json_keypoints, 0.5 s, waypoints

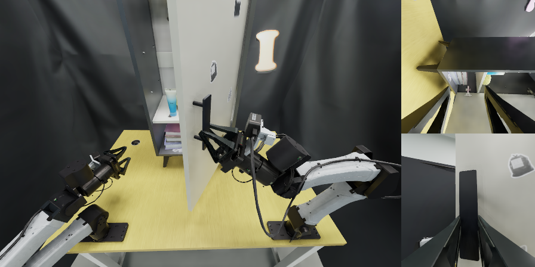R 35 -25 507, 29 81 51, 94 -33 0, 30. L 210 310 252, 93 -38 -5, 5 -2 100, 60. Camera -250 -5 723, 79 -1 -61, -1 -100 0
{"right": {"points": [1.0, -122.0, 445.6, 11.6, -16.3, 506.7, 59.0, -32.8, 506.6]}, "left": {"points": [99.2, 354.7, 257.8, 212.3, 309.0, 291.8, 208.3, 310.3, 211.5]}}

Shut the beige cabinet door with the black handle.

{"right": {"points": [17.0, -40.7, 445.9, 69.0, 50.6, 504.7, 85.3, 39.1, 504.7]}, "left": {"points": [99.2, 354.8, 257.7, 212.3, 309.2, 291.7, 208.3, 310.4, 211.5]}}
